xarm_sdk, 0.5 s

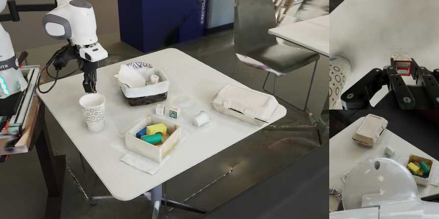R 333 -123 52, -1 0 -100, 17 99 -1, 30. Camera 428 -1177 684, 15 81 -57, 99 -17 1
arm.set_servo_cartesian([333.4, -123.0, 52.2, -179.7, -0.3, 170.5])
arm.set_gripper_position(290)

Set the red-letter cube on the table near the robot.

arm.set_servo_cartesian([333.5, -117.2, 37.1, -179.8, -0.3, 169.3])
arm.set_gripper_position(3)
